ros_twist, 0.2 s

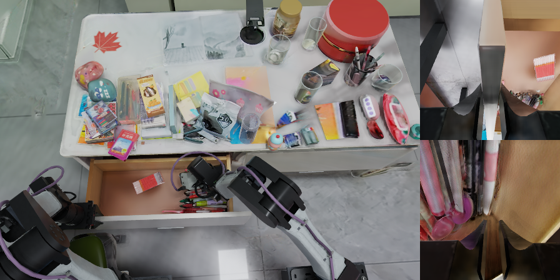R 376 -3 311, 51 6 -86, 85 11 51, 15. L 212 395 395, 0 -1 -100, 100 -3 0, 17. Camera 56 51 1362, 39 -2 -92, -6 -100 0

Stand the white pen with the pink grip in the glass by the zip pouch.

right_twist: {linear: {x: 0.002, y: 0.000, z: 0.000}, angular: {x: 0.00, y: 0.00, z: 0.00}}
right_gripper: {position: 0.016}
left_twist: {linear: {x: 0.000, y: 0.000, z: 0.000}, angular: {x: 0.00, y: 0.00, z: 0.00}}
left_gripper: {position: 0.000}
